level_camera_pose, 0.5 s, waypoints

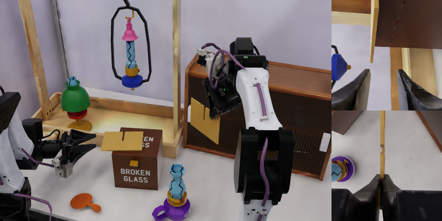R 127 590 874, -40 71 58, 82 0 57, 4. L -236 754 952, 99 7 14, -5 99 -14, 30. Camera 884, 0 55 83, 100 0 0
R532648468460571558582500557004 L441688488599507514495599486030

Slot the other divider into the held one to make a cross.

R532648468460571558582500557000 L444686485600504506496600499030
